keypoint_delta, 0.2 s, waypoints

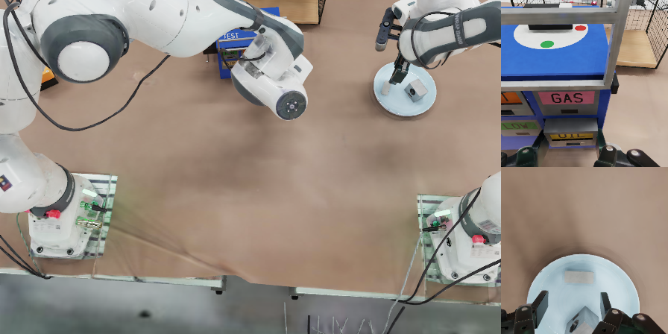R 411 971 631, 0 100 0, 34 0 94, 59. L 59 993 664, -9 67 74, 99 0 12, 50. Camera 1061, 0 94 34, 100 0 0

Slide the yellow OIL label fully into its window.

R500500500499500496501500504 L498491496487500498515500502
